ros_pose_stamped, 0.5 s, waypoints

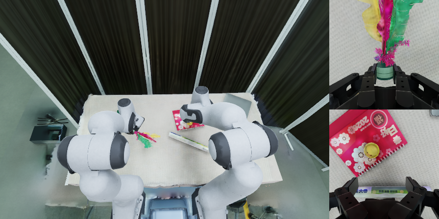R 470 -164 153, 0 -1 -100, -38 -93 1, 85. L 402 247 123, -1 0 -100, -91 42 1, 26. Camera -144 16 1227, 55 2 -84, 2 -100 -1
right_pose: {position: {x: 0.4699, y: -0.1636, z: 0.1528}, orientation: {x: 0.981, y: -0.194, z: 0.001, w: 0.003}}
right_gripper: {position: 0.0846}
left_pose: {position: {x: 0.4020, y: 0.2468, z: 0.1232}, orientation: {x: 0.538, y: -0.843, z: -0.003, w: 0.001}}
left_gripper: {position: 0.0258}

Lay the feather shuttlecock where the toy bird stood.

right_pose: {position: {x: 0.4698, y: -0.1636, z: 0.1528}, orientation: {x: 0.981, y: -0.195, z: -0.002, w: 0.000}}
right_gripper: {position: 0.0850}
left_pose: {position: {x: 0.3664, y: 0.1108, z: 0.1091}, orientation: {x: 0.540, y: -0.841, z: -0.003, w: 0.000}}
left_gripper: {position: 0.0000}
